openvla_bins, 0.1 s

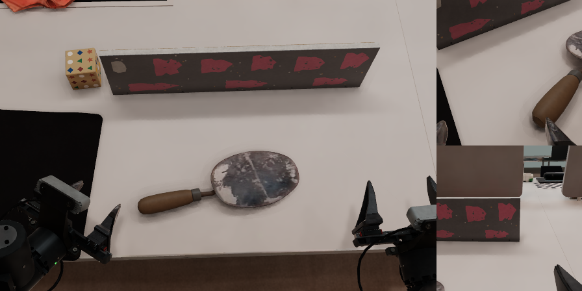R 275 62 737, -9 -90 42, 100 -6 8, 87. L -200 89 798, 48 -54 69, 86 46 -23, 74. Camera 856, 1 -41 -91

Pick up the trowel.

128 128 128 128 128 128 255 138 128 131 123 130 141 198
